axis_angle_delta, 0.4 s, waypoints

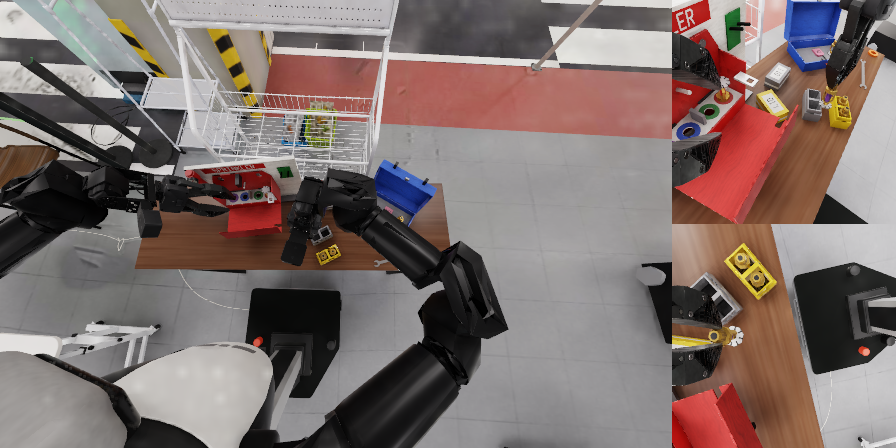R 375 -143 204, -10 21 -97, 22 96 18, 16. L 454 73 253, 12 -64 -76, -53 61 -60, 47. Camera 240 -253 854, 26 0 -97, 2 -100 0

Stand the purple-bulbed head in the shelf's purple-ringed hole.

right position: -3.2 5.2 4.6; rotation: 0.72 0.44 -0.53 25.8; gripper: 0.0
left position: -4.0 4.7 0.6; rotation: -0.96 0.27 0.04 25.4; gripper: 4.7
